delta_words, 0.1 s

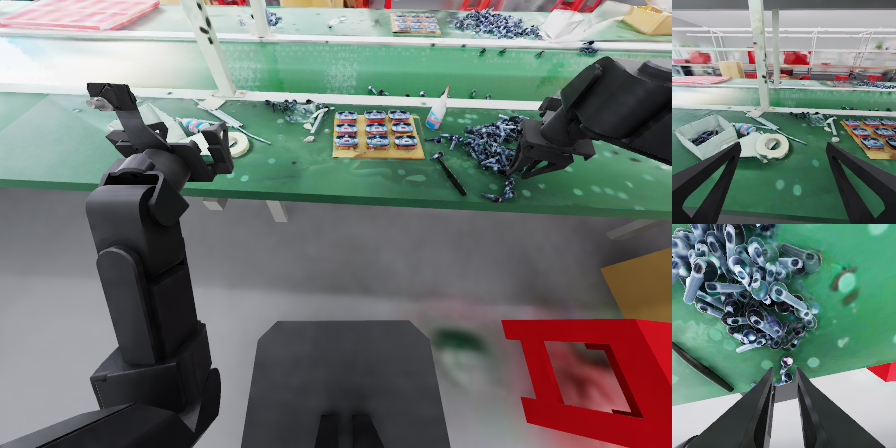R 379 328 314, 1 100 3, 94 0 -33, 26. L -238 226 312, 1 8 100, 100 0 -1, 99. Base. Camera 368, 0 87 50, 100 0 0

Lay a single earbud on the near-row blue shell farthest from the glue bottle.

R left 2 down 19 near 5 tipnear 1 tipleft 1 open 1 L right 0 tipaway 0 close 1 B500500500
